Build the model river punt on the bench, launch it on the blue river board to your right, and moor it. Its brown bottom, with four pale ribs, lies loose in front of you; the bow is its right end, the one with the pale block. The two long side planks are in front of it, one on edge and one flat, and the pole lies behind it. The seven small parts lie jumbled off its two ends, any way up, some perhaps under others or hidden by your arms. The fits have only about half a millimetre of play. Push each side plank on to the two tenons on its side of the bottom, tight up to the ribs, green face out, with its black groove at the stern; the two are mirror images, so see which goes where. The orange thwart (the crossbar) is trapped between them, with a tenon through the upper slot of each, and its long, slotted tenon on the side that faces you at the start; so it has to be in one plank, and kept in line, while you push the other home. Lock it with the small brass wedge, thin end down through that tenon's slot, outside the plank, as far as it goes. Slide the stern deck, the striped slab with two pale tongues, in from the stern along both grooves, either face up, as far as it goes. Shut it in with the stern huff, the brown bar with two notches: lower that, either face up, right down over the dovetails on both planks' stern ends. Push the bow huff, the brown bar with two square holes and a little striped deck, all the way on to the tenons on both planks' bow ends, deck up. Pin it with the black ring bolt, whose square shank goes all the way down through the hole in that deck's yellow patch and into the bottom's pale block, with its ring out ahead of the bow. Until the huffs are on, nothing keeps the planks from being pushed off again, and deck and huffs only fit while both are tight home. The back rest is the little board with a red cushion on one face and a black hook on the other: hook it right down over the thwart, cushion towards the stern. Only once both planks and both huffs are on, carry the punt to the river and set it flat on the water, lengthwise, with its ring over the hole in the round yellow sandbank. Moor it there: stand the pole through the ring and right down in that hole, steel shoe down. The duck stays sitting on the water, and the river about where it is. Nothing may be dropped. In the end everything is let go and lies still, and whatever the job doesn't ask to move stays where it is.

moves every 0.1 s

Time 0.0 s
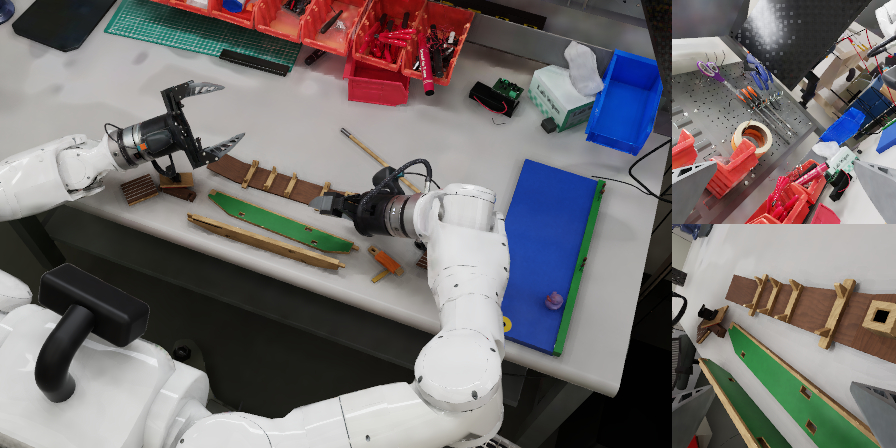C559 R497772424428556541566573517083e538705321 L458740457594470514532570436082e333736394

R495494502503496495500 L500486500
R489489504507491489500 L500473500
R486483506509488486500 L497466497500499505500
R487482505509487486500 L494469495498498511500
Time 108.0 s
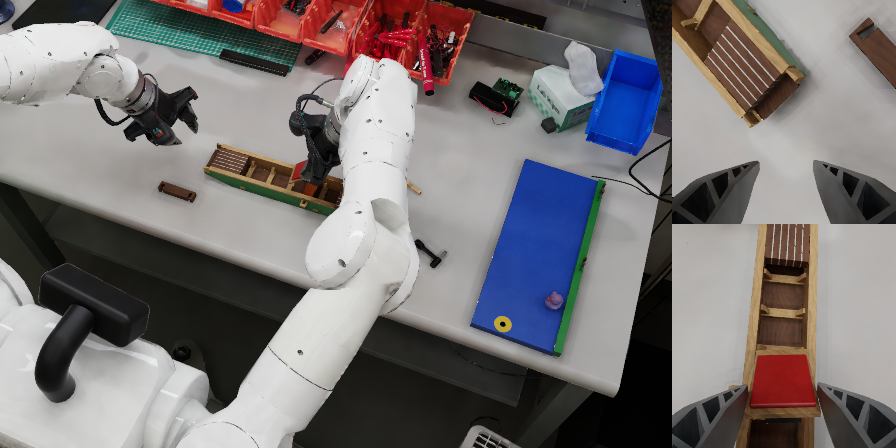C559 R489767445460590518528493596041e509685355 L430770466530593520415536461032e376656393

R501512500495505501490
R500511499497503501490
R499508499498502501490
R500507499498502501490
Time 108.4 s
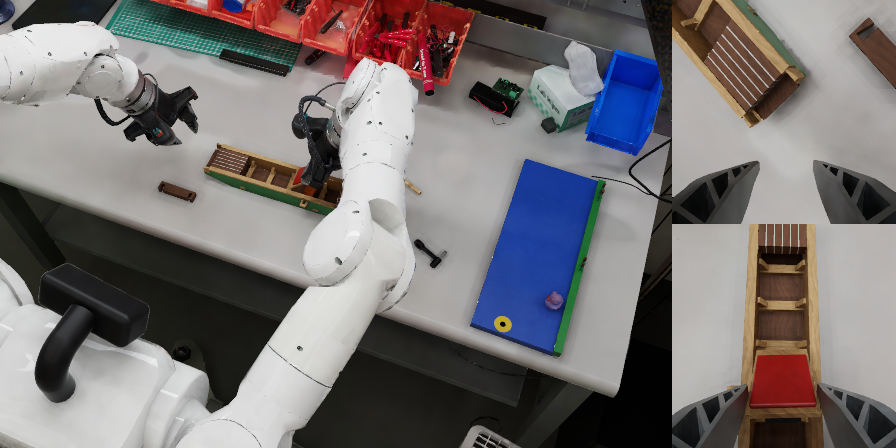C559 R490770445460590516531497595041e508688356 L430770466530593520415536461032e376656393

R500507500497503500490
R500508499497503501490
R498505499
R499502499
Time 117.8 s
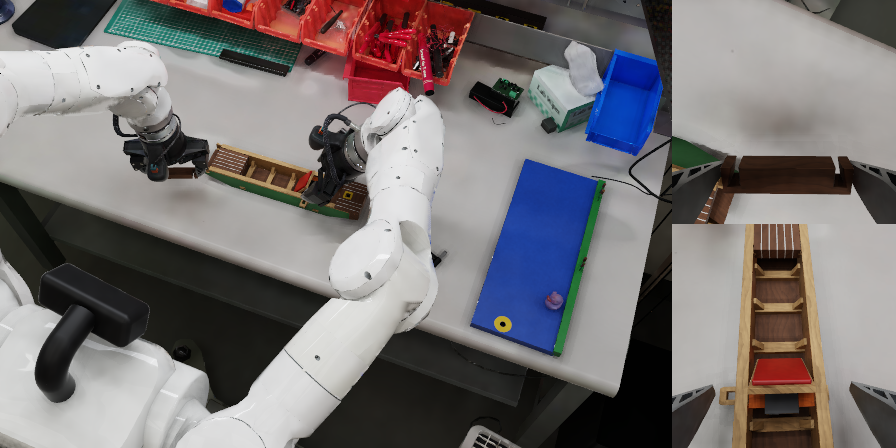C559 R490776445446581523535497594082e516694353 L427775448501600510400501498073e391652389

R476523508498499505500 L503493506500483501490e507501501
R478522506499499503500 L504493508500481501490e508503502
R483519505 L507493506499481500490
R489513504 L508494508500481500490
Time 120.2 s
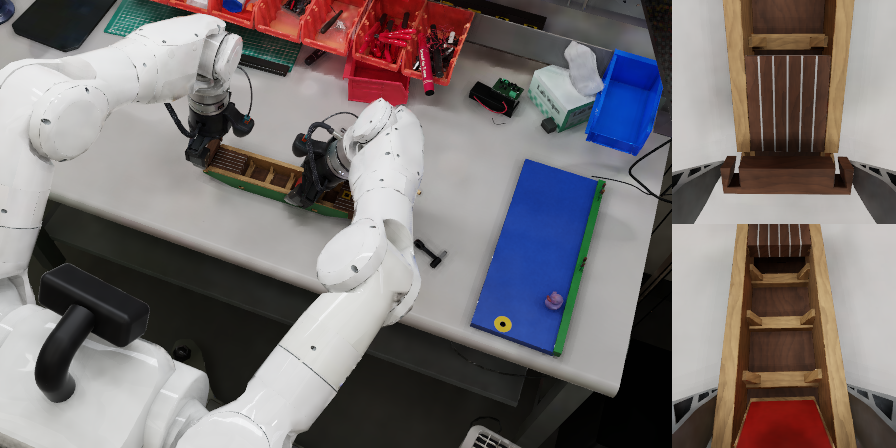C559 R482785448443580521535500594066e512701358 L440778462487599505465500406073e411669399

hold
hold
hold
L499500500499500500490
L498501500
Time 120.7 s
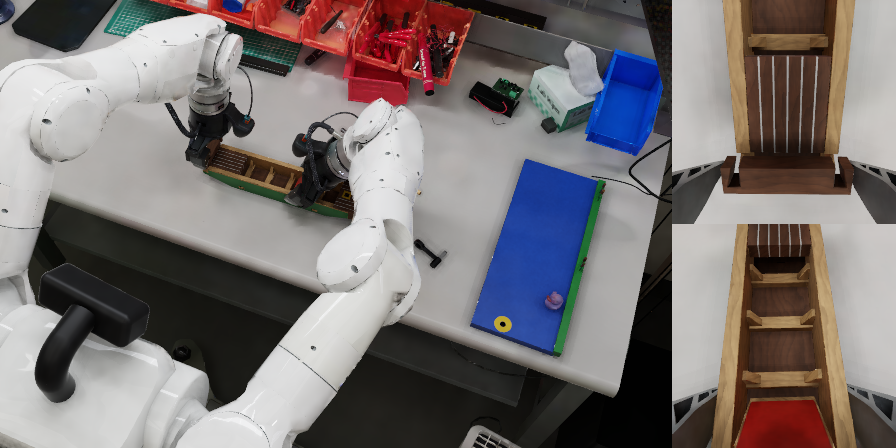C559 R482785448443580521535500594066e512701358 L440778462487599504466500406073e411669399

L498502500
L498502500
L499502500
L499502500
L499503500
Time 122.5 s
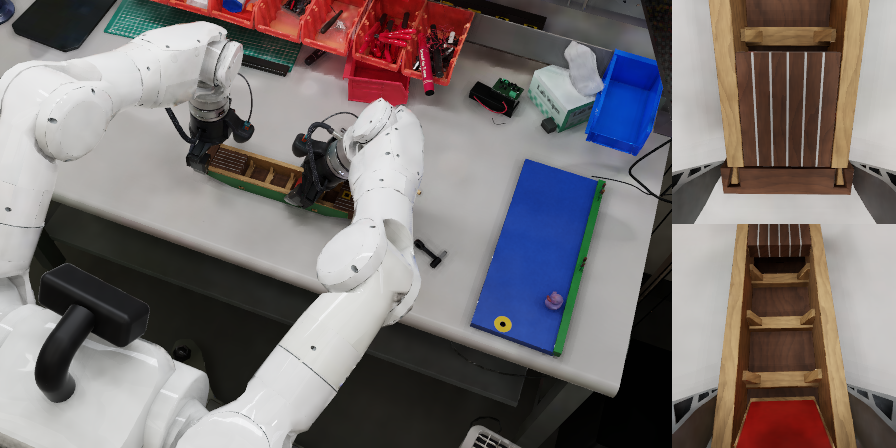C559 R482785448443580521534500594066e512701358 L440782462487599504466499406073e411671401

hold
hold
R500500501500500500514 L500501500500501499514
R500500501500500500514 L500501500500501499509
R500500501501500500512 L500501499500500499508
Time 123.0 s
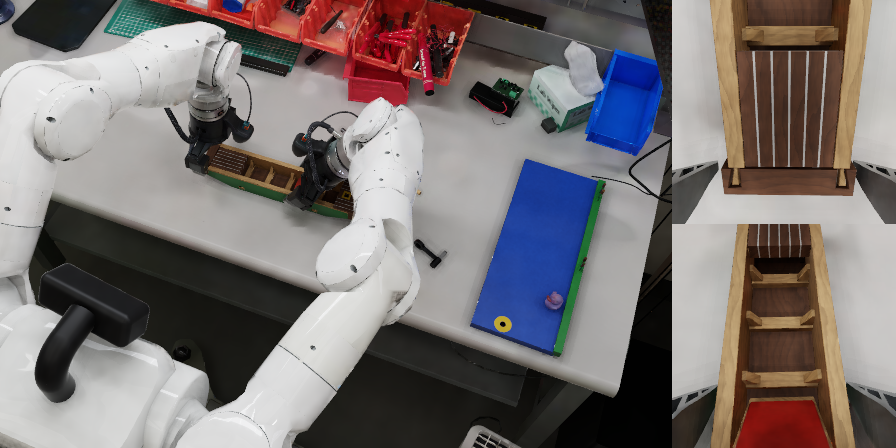C559 R481785448443580521534500594077e512701358 L440783463488599504465500406081e411671401

hold
hold
hold
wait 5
R500486500 L499488501501500498500
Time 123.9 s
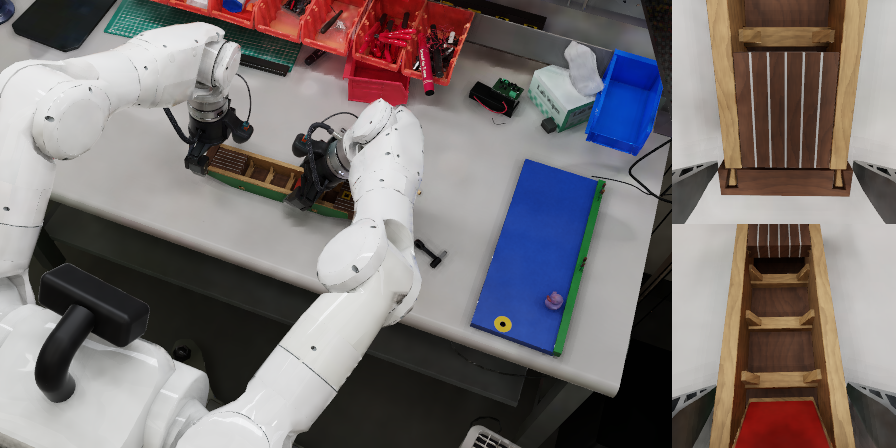C559 R482785448443580521534500594078e512700358 L440782462489599504465500406081e409670400

R500472500 L498476502502501495500
R501462501498506499500 L494477505504501490500
R500461501496511498500 L489486505505500487500
R500468501497509498500 L488493501503500490500
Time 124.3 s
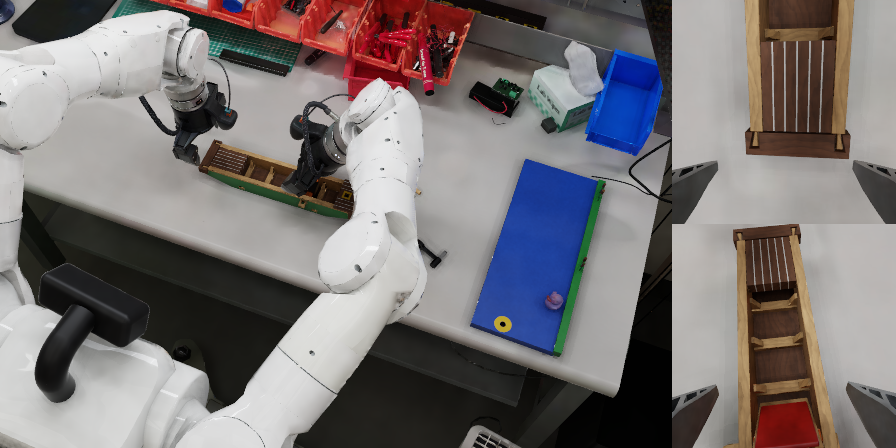C559 R482774448446581522542503591078e513693355 L438775464501600510465510407081e401662398

R505475497497511497500 L486493502504500488500
R511481492495515496500 L484492505506500485500
R518484486495517496460 L479491506506500483500
R522489484496518497460 L481492505506501483500e444495493
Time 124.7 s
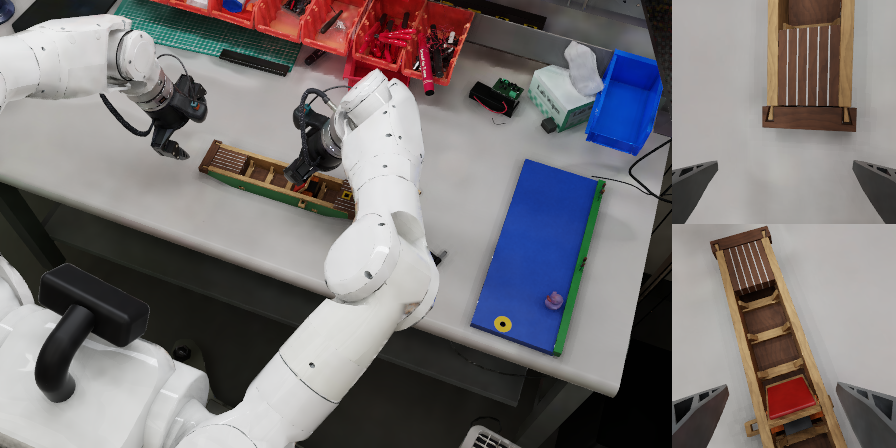C559 R487766445457586528562506578056e515683348 L433770467525595519468526409081e383656395

R525494480496518497460 L487497502503499490500e464499497
R526496480496518497478 L495501498500499497500
R527497479497518497491
R527498478497518498500
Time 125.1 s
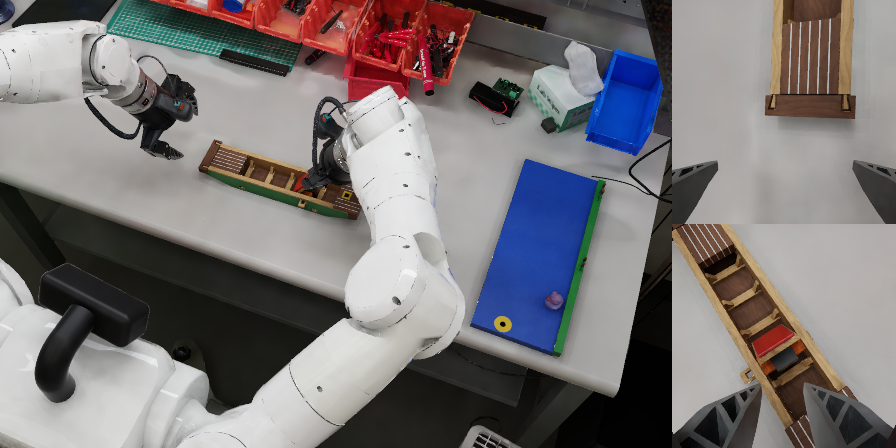C559 R498765437469589534581506559025e521677337 L430770467530593520470529409081e375656394

R528498477498518498500
R528499478498519498500
R527499478499519499500
R527499478500519499500
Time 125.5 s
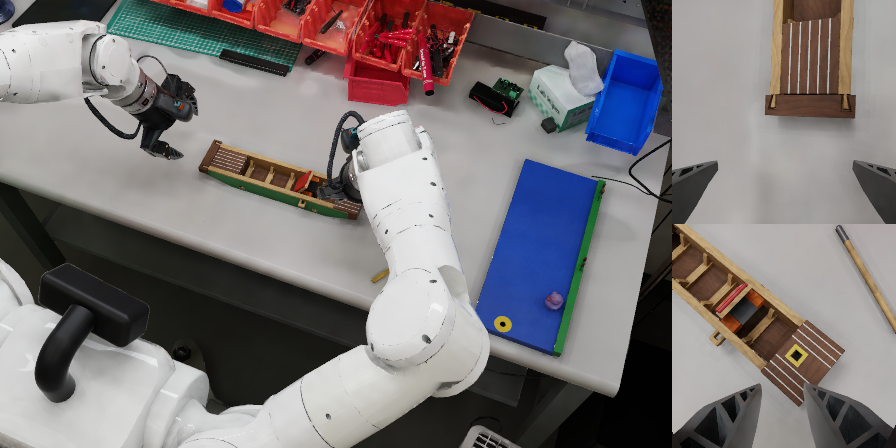C559 R507764430480590538592504538025e526675327 L430770467530593520470529409081e375656394

R528500477500519499500e502487473
R527500477500519499500e498484475
R530499477500519498500
R528498478501518499500
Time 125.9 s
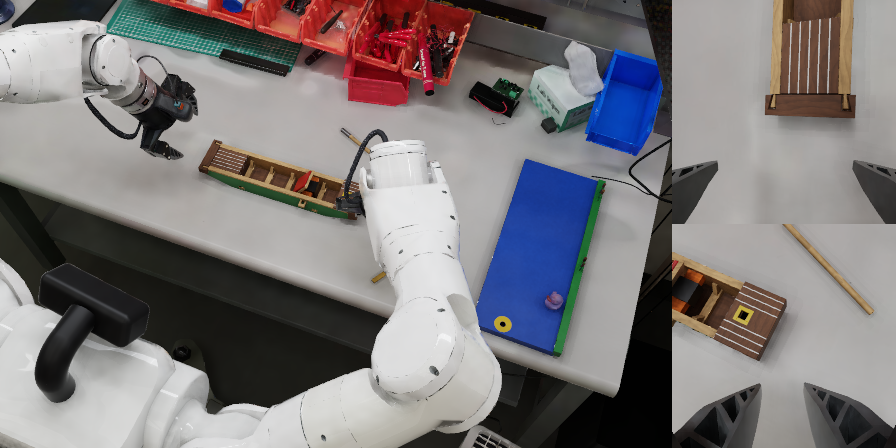C559 R520764420495590542600502508025e527671315 L430770467530593520470529409081e375656394

R528499478502518499500
R527499478503519500500e499492475
R526500477503519500500e498493475
R528500477503519499500
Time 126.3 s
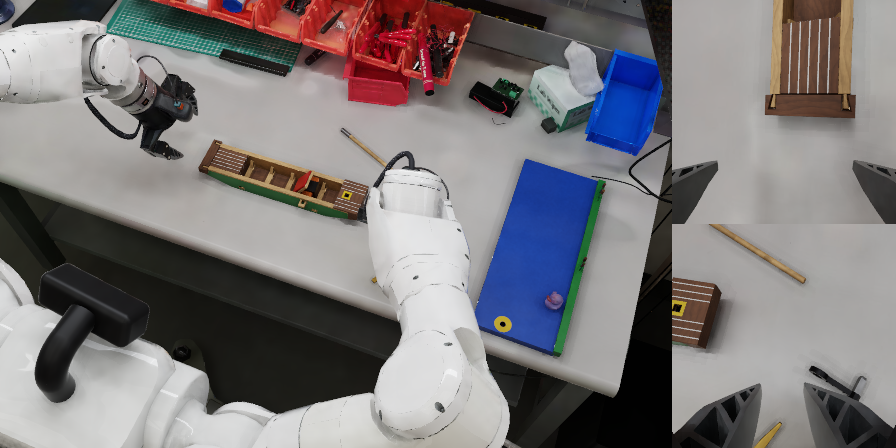C559 R530764412506589546599501485025e527669306 L430770467530593520470529409081e375656394

R525503480504518500500
R523505481504518500500
R519509482504518500500
R516512484505518501500
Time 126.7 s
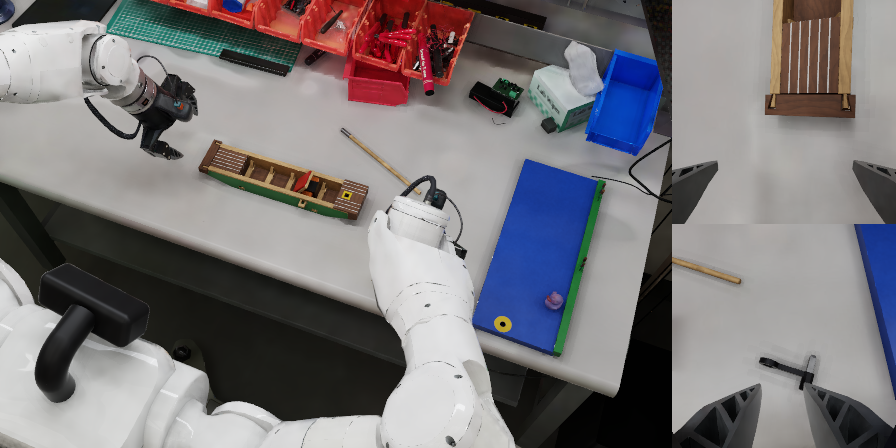C559 R541766405521585549590503456025e529670298 L430770467530593520470529409081e375656394

R511519487506517501500
R506522491505515501500
R500521493502510501500
R499518495502507501500
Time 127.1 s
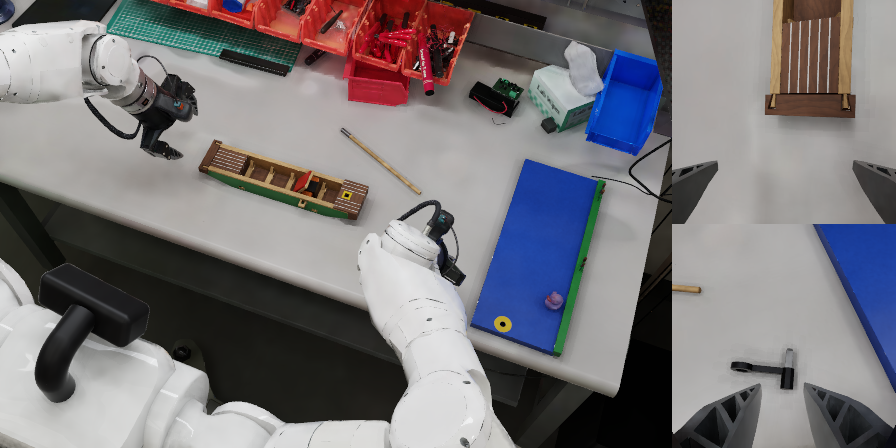C559 R544772402530581550581506441025e530673297 L430770467530593520470529409081e375656394

R499515497502506501500
R498515497501505501500
R498512498501504501500
R498511498501504500500
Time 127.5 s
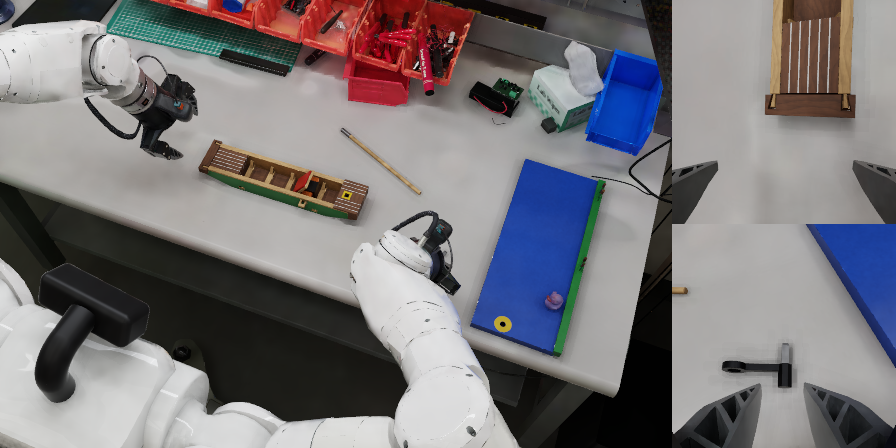C559 R544777402534580550575509435025e532675299 L430770467530593520470529409081e375656394

R499510499501504500500
R498510498500503501500
R498509498500503501500
R499506499
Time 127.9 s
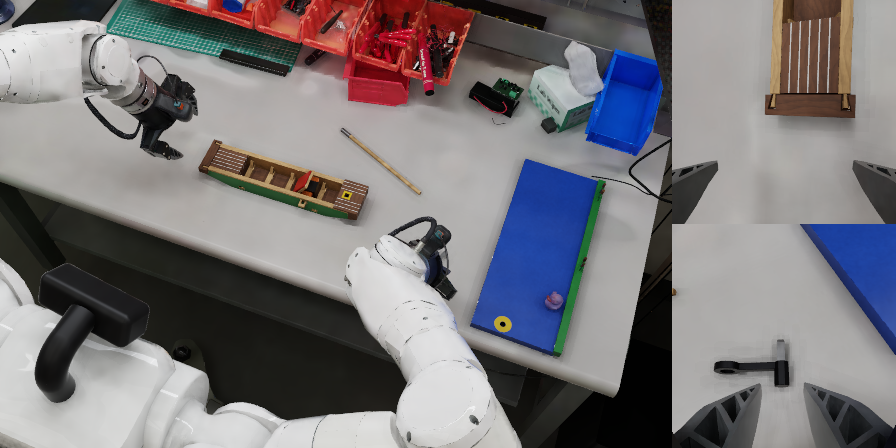C559 R544780402536579550572510432025e532676301 L430770467530593520470529409081e375656394

R498504499
hold
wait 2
R502507503501499500500
R505512507
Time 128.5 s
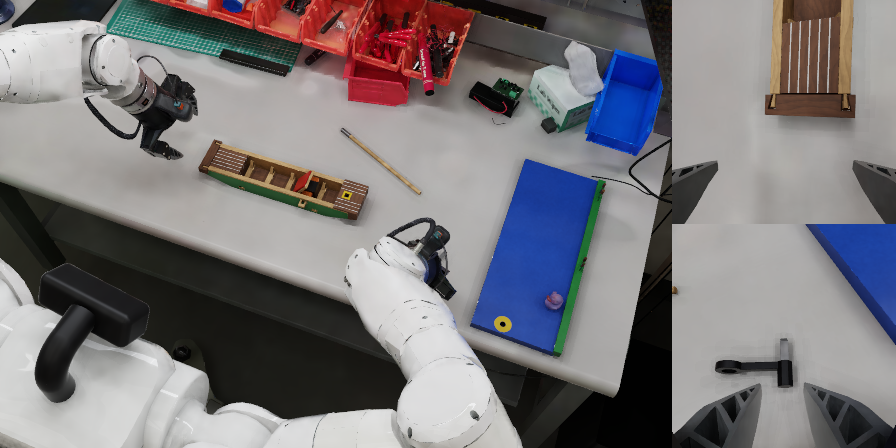C559 R544780403535579551573511432025e532676302 L430770467530593520470529409081e375656394

R506513505
R504511505
R503508505
R503508504
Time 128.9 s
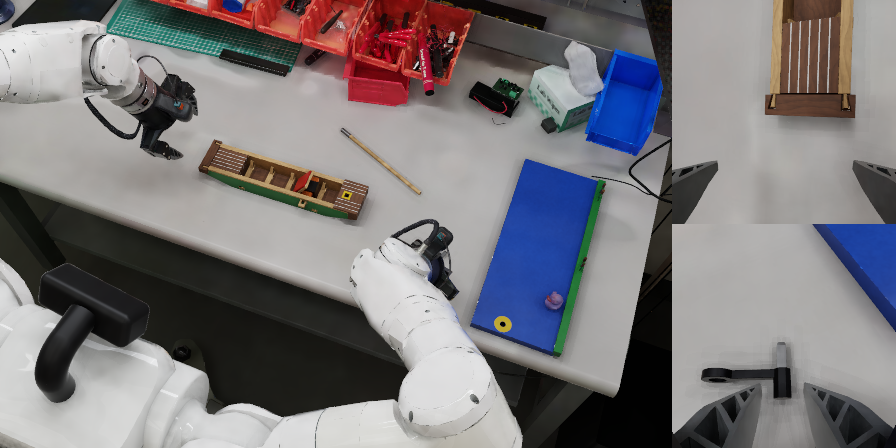C559 R546785405535579551573511432025e533678306 L430770467530593520470529409081e375656394

R503507504
R502506504
R502505504
R502505504
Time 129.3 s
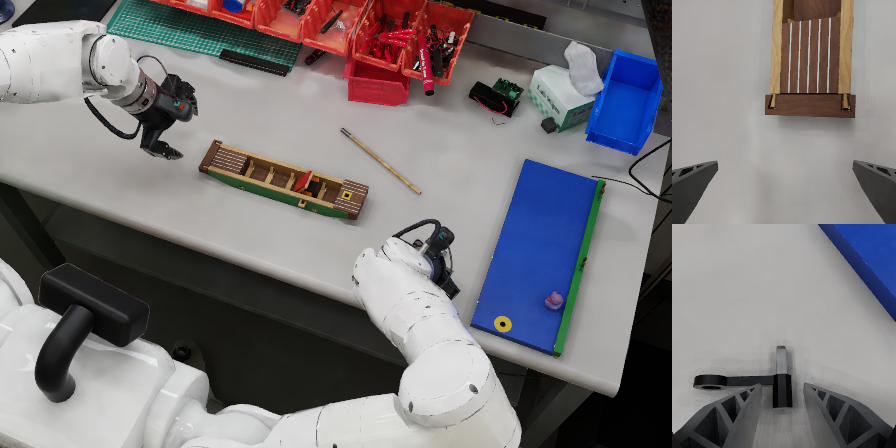C559 R547787406535579551573511432025e533679308 L430770467530593520470529409081e375656394

R502504502
R501502501
hold
hold
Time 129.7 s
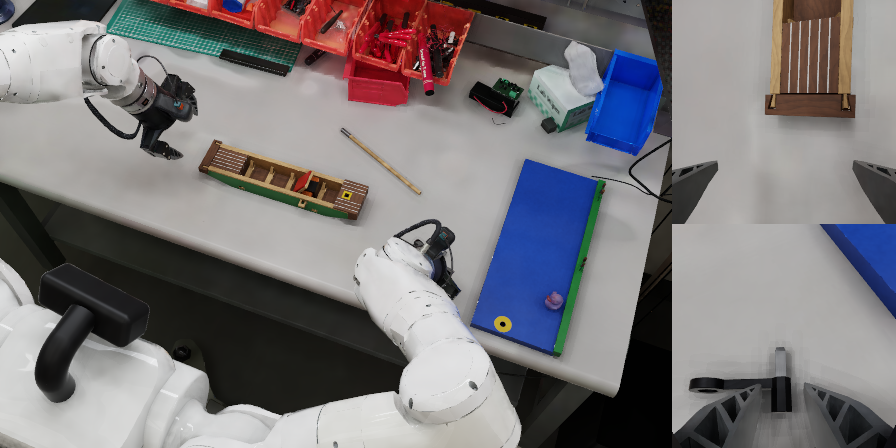C559 R547788406535579550573511432025e533679309 L430770467530593520470529409081e375656394

R500500501500499499475
R500500501500499499475
R500500500500500500488
R500500500500500500490
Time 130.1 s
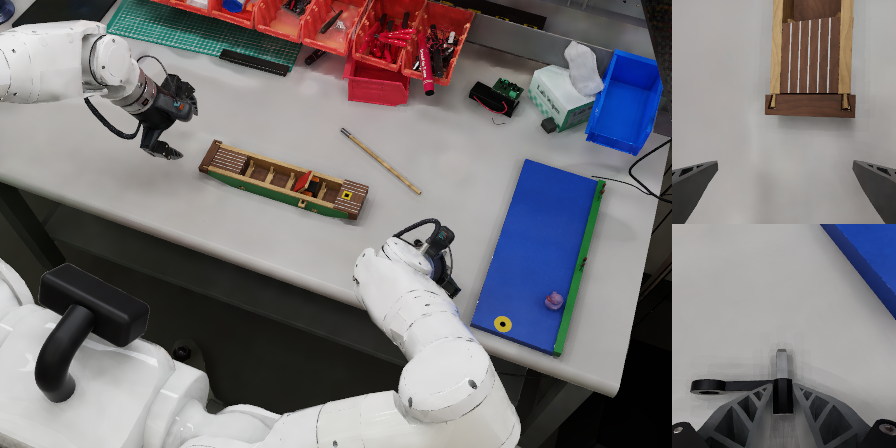C559 R547788407536578551573510433011e533679309 L430770467530593520470529409081e375656394

R500500500500500500490
R500500500500500500490
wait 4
R500493499
R500487499
R498483503499494496490
R495483506497489493490
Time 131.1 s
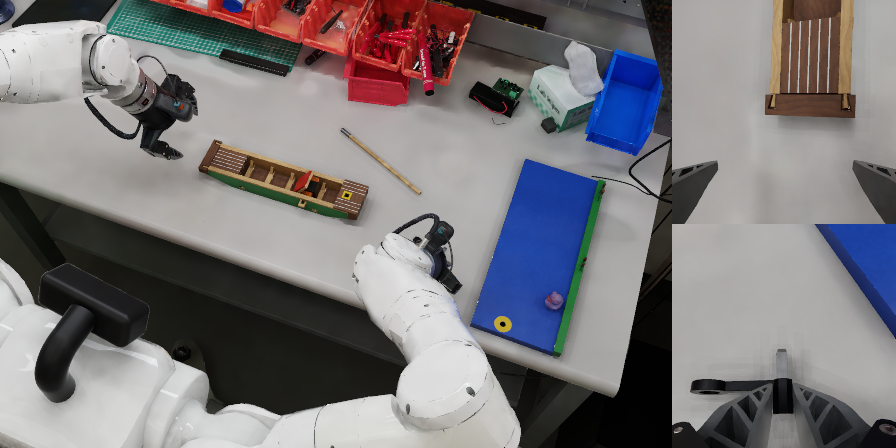C559 R547784407535578551575509435011e533678307 L430770467530593520470529409081e375656394

R493486507495486491490
R493489508495485490490
R493492507495484490490
R492493506495484490490
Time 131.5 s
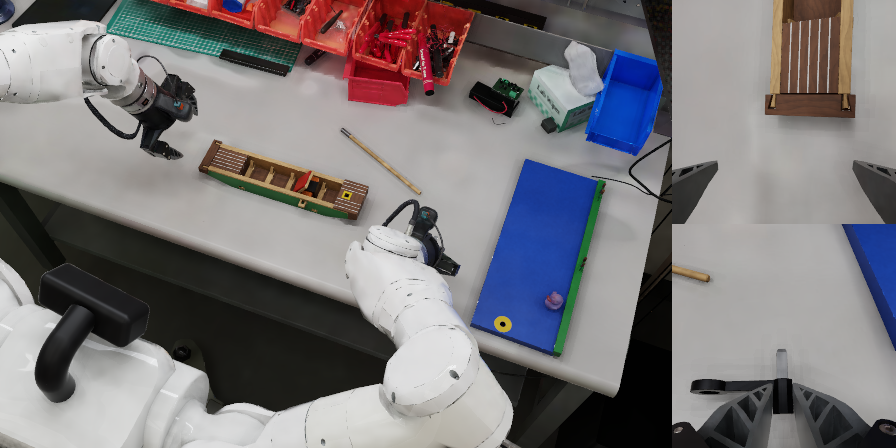C559 R544780410534578553589492455011e529672310 L430770467530593520470529409081e375656394

R492494506496485489490
R492494507496485489490
R492495506495485489490
R493495507495485489490
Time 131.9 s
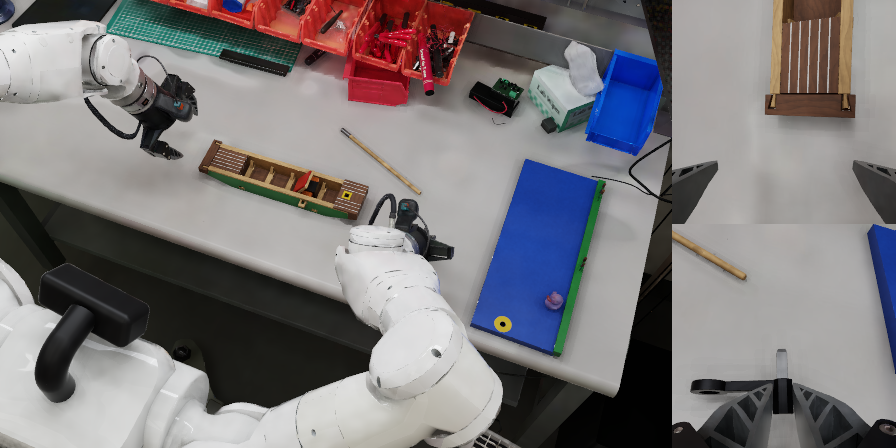C559 R541778412534576555594476476011e526669314 L430770467530593520470529409081e375656394

R492496506495485489490
R492495506495485489490
R491495506495485489490
R492495506495485489490
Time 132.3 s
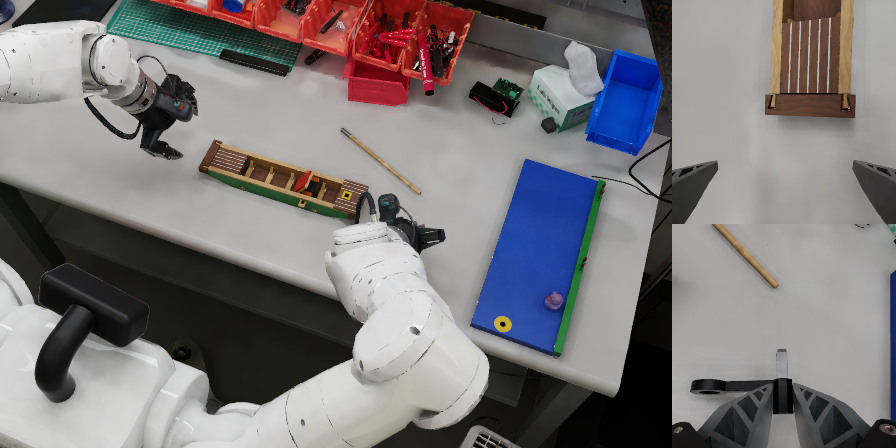C559 R537776415533575557592460498011e522665317 L430770467530593520470529409081e375656394

R492496506495485489490
R493496506495485489490
R492496506495485488490
R493496506495485488490
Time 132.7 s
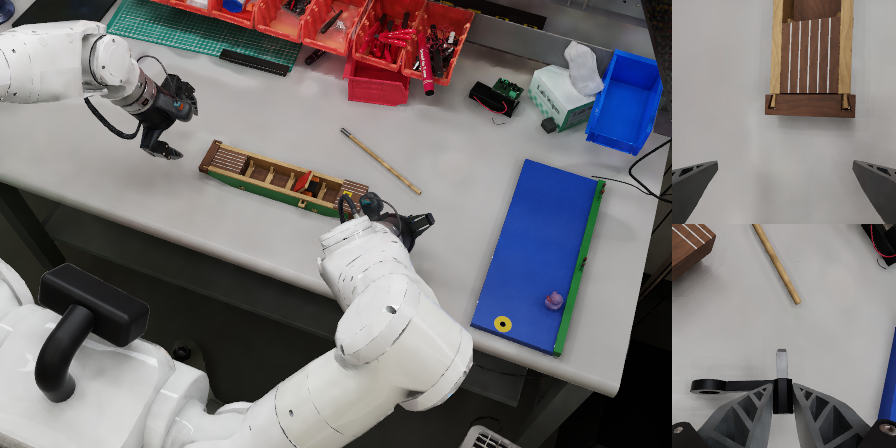C559 R534775417533574559582447520011e517662321 L430770467530593520470529409081e375656394

R492496506495485489490
R493496506495486489490
R493496506496486488490
R492496506496485488490
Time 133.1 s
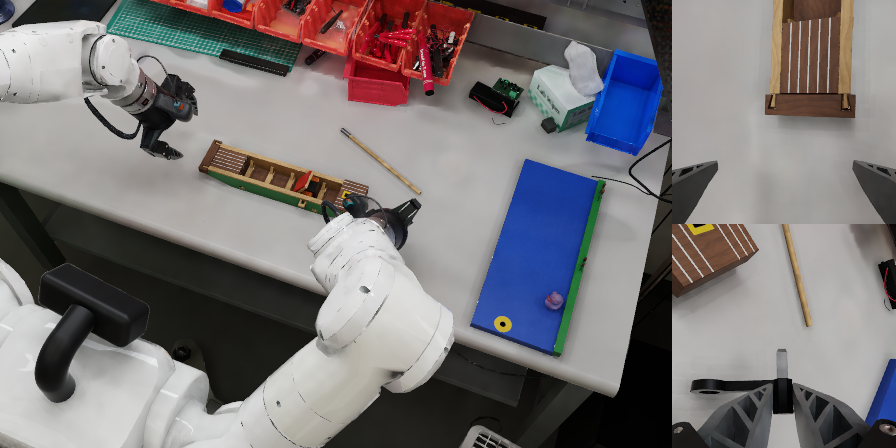C559 R531774420532572561567437540011e513659324 L430770467530593520470529409081e375656394

R492496506495486488490
R493495507495486488490
R492495507495485487490
R493495507496486487490
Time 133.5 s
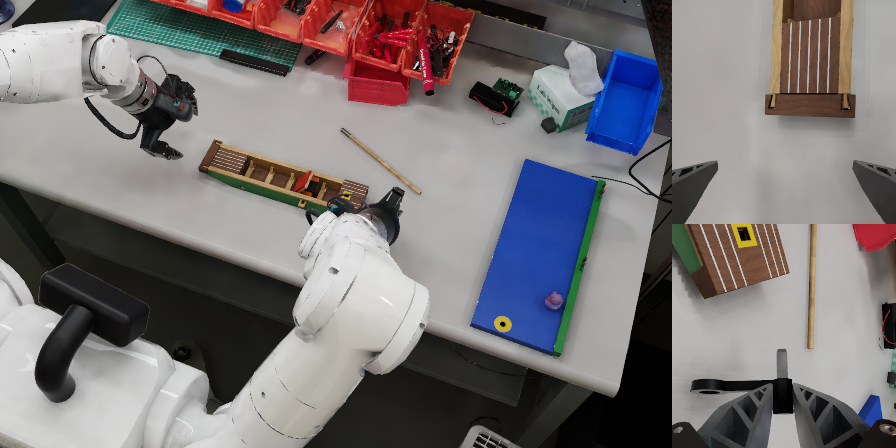C559 R528772423531571563546431556011e507657328 L430770467530593520470529409081e375656394

R492496506496486488490e489496507
R493497505496486488490e489496506
R493496506496486487490
R492496506495486487490
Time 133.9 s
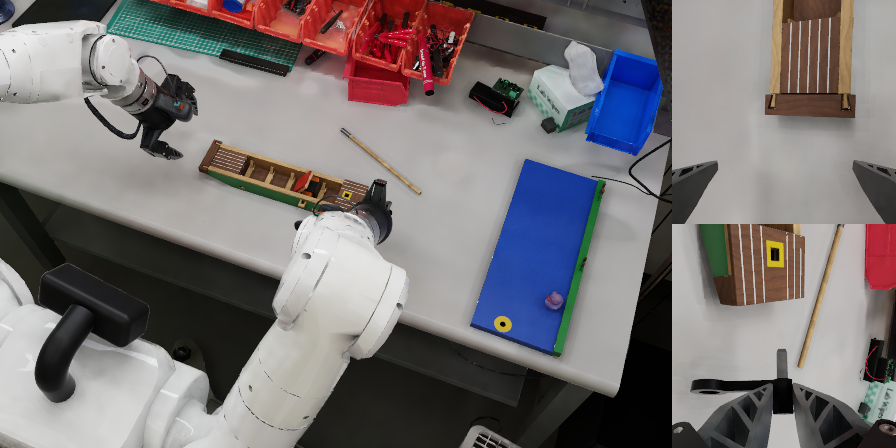C559 R525771425531570565524428566011e502655330 L430770467530593520470529409081e375656394

R492496506495486487490
R493496507496486487490
R493496507496486487490
R492496506496486487490
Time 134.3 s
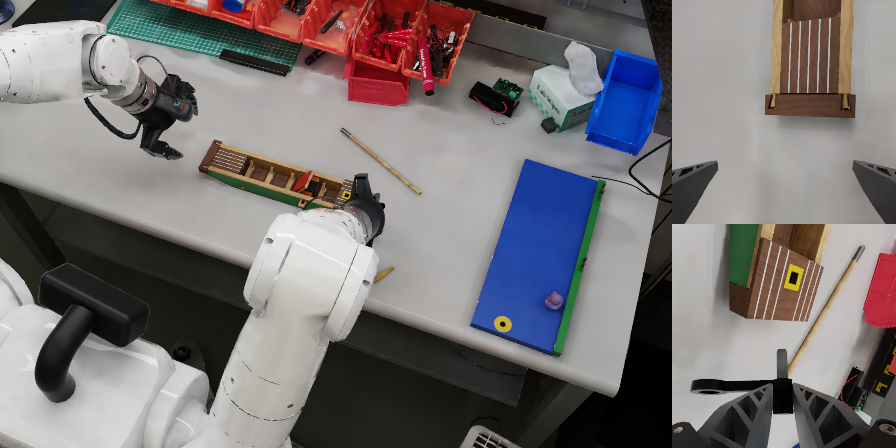C559 R521769428530568567494432573011e494653334 L430770467530593520470529409081e375656394

R492496506496487487490
R492496506496487487490
R492496506496486487490
R493496506496486487490
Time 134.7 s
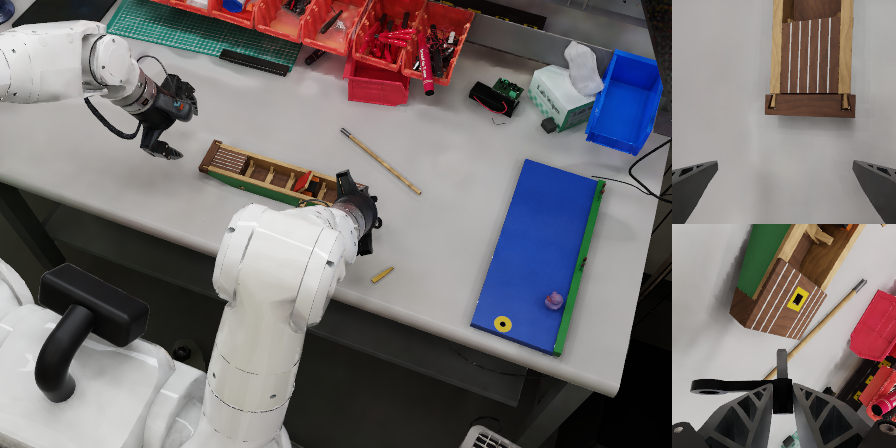C559 R518768430529567568468439573011e487652337 L430770467530593520470529409081e375656394

R493496506496487486490
R493496506496487486490
R492496506496487486490e485500505
R493496506496487487490e487500504
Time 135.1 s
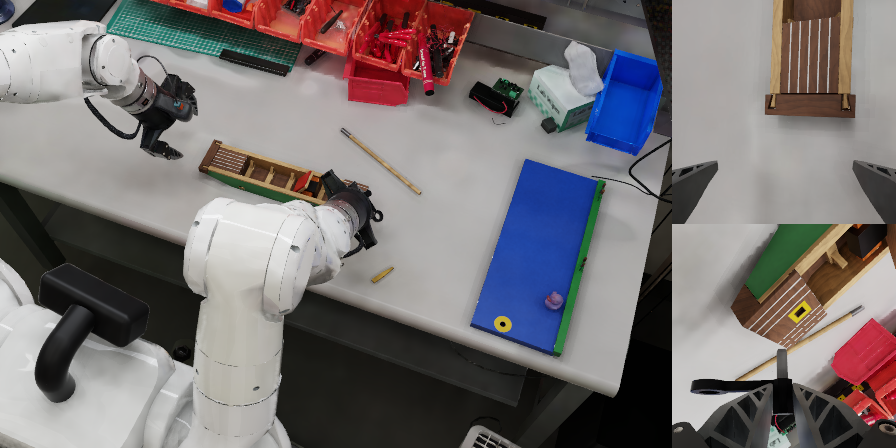C559 R515767432529565570445452568011e479652339 L430770467530593520470529409081e375656394

R491497507496487487490
R493496507496487486490
R493496507496487486490
R493496507497487486490e495501502
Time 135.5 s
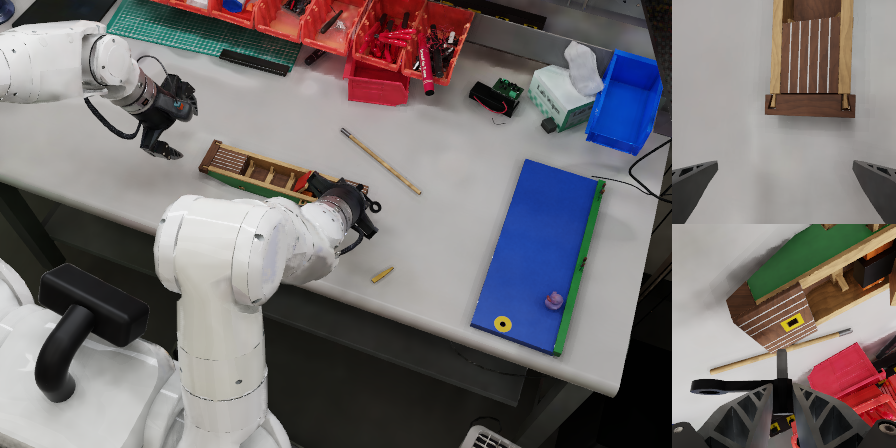C559 R512766435528564571425468558011e473653341 L430770467530593520470529409081e375656394

R492497507497487486490e500501501
R490499507496487487490
R490499507496487487490
R492498507497487486490e496502503
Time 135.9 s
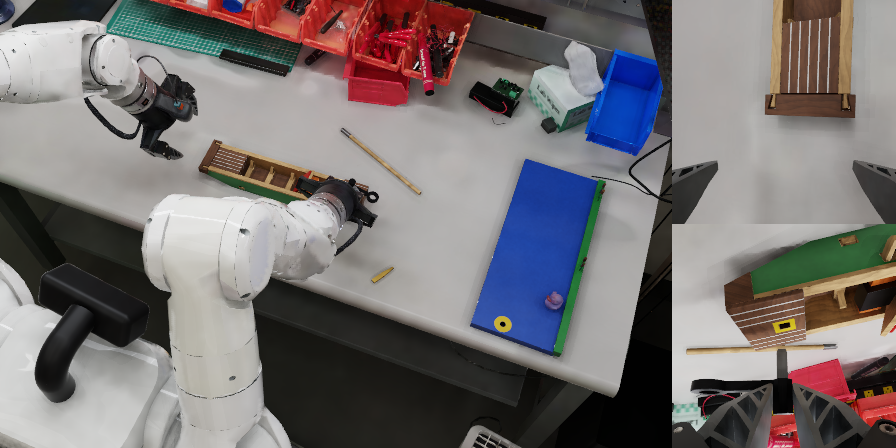C559 R509765437527563573411488544011e470654343 L430770467530593520470529409081e375656394

R495502505498491490490e508502503
R496507503499496496490
R496508502499497497490
R496507502499496496490e511504504
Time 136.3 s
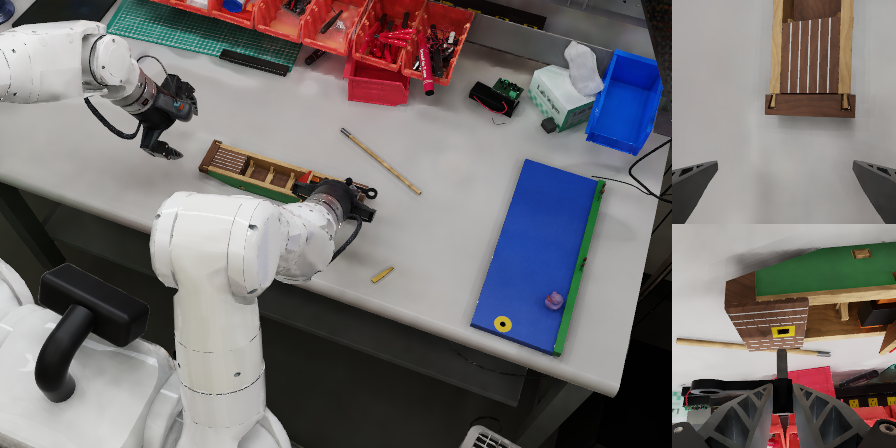C559 R508767438527562574408495538011e471655344 L430770467530593520470529409081e375656394

R497507502499496496490e515504504
R496507502
R497504502
R498501502
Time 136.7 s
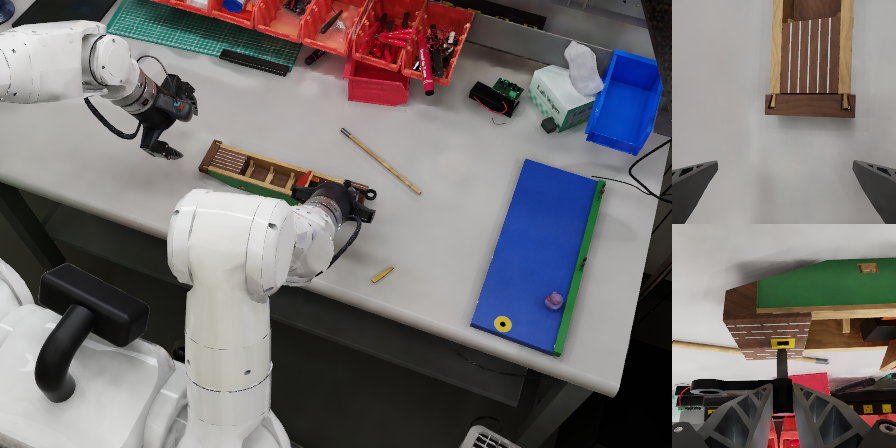C559 R507770439527562574406499535012e475656345 L430770467530593520470529409081e375656394

hold
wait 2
R499501500500499499490
hold
R499502499
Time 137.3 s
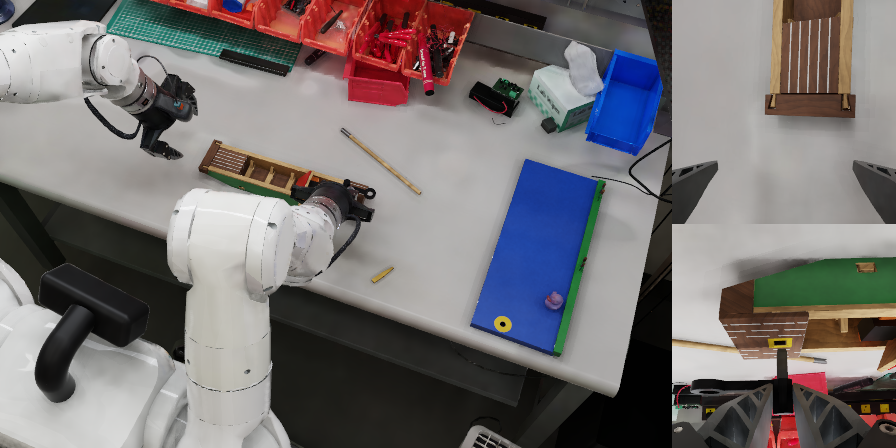C559 R507770439527561574406499535012e475656346 L430770467530593520470529409081e375656394

R500502499e512500499
R500502499e515501499
R499502500
R499502500
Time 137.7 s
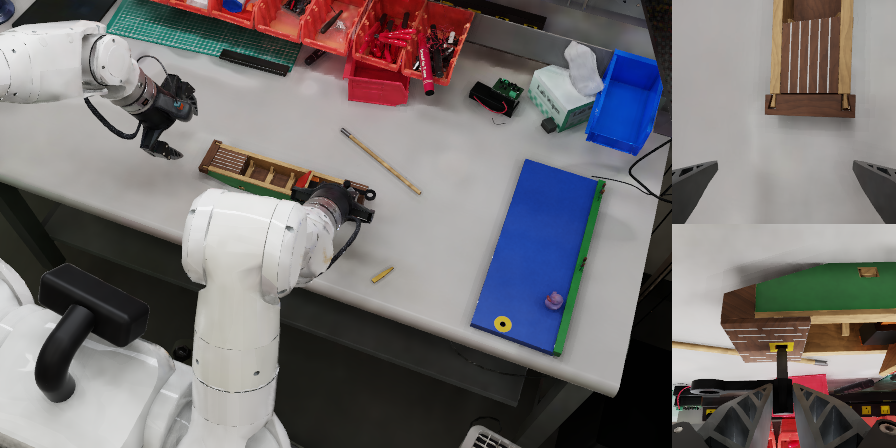C559 R507770439527561574406499535012e478656345 L430770467530593520470529409081e375656394

R500502500
R500502500
Re509501500
R500501500e511501499
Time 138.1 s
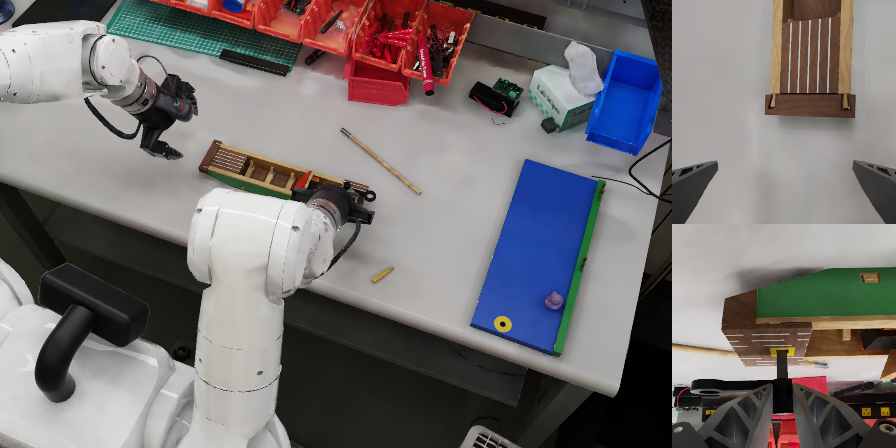C559 R507771438527561574406500534011e479657346 L430770467530593520470529409081e375656394

R500502501
R499503501
R500503500
R500502500
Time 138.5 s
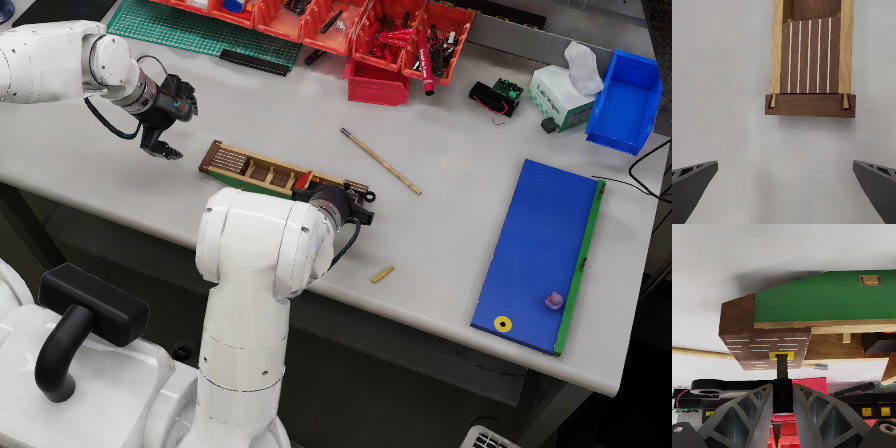C559 R507772439527561574406499535012e481657346 L430770467530593520470529409081e375656394

hold
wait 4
R500503500
R500505501
R500507500
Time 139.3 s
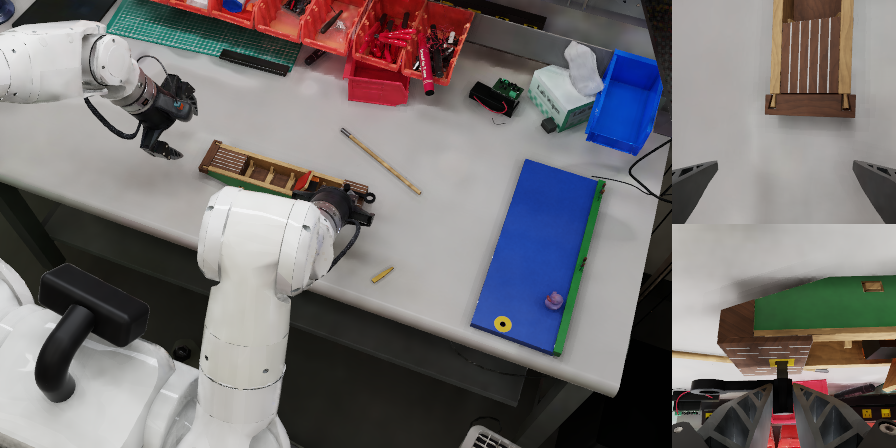C559 R507773439527561574406499535012e482658347 L430770467530593520470529409081e375656394

R500507500
R500505500
R500504500
R500504500
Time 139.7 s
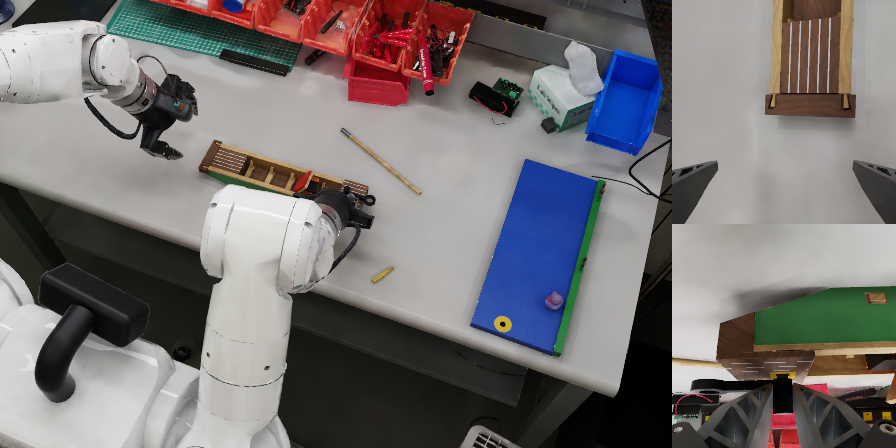C559 R507775439527561574406499535012e482660348 L430770467530593520470529409081e375656394

R500504500e508503501
R500502500e508502500
hold
hold
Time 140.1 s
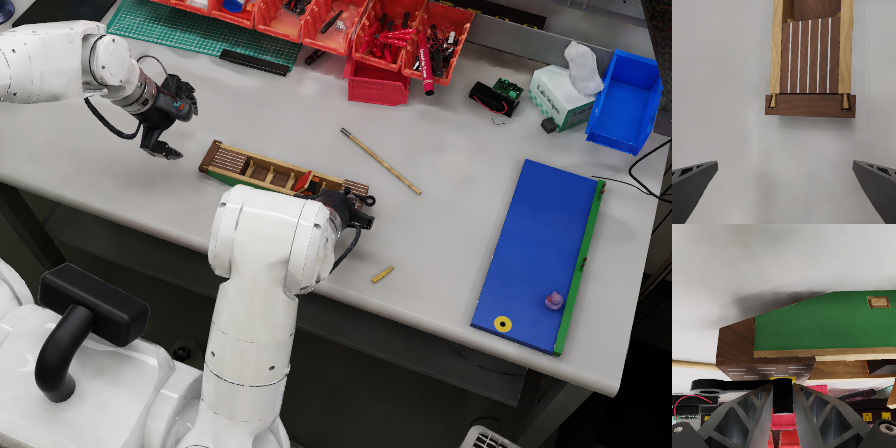C559 R507776439527561574406499534012e484660348 L430770467530593520470529409081e375656394

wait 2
R499501500499501500514
R499501500499501500509
R499500500500500500506
hold
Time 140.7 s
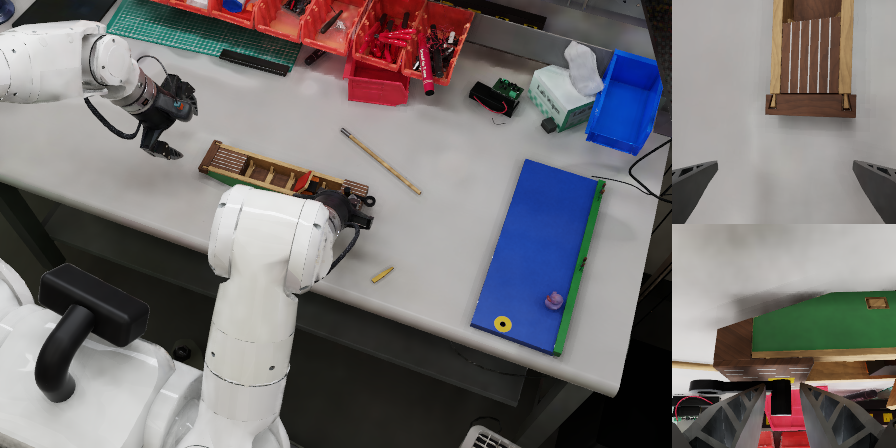C559 R507776439527561574406500535020e484660348 L430770467530593520470529409081e375656394

hold
hold
R499495488499502501500
R497490477498503502500
R501492469495508504500
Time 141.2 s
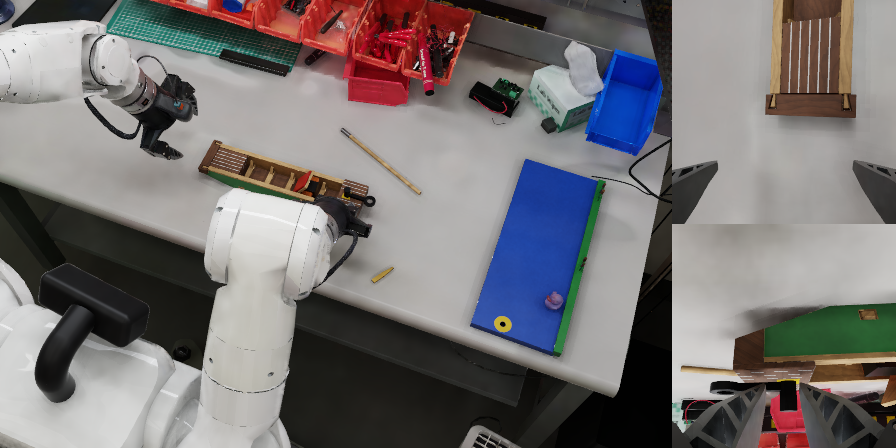C559 R506775432529565571408499539020e484657345 L430770467530593520470529409081e375656394

R506497466493512506500
R504497479496508505500
R504499479496509505500
R507503471493513506500
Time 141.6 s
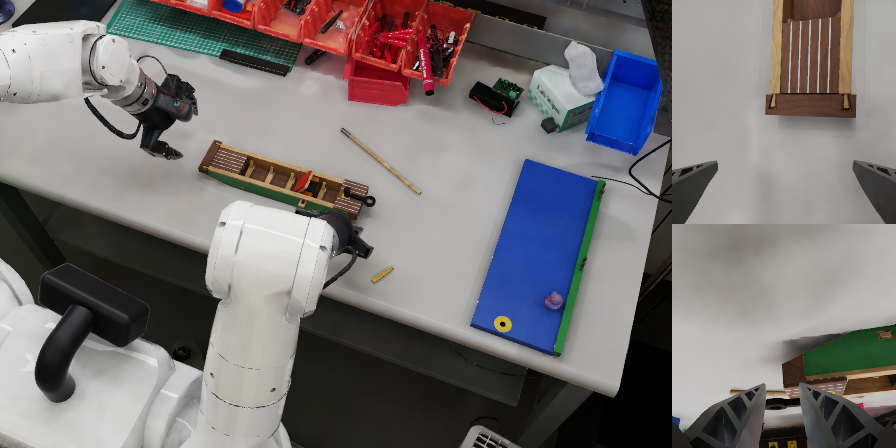C559 R509776421534573559415496553020e485653338 L430770467530593520470529409081e375656394

R508504466492514507500
R509503468492515506500
R508504470493514505500
R505503476495511504500
